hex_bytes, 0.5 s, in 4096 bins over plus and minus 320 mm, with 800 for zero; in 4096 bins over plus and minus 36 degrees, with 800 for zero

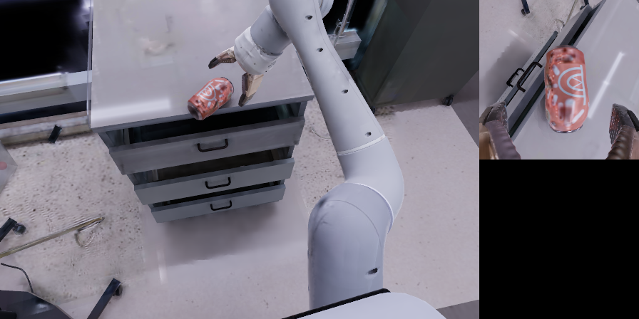R -30 573 527, -53 85 3, -65 -42 63, 99. Camera 672, 0 87 49, 100 0 0

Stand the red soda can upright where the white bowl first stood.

7CF8358228007FF806656
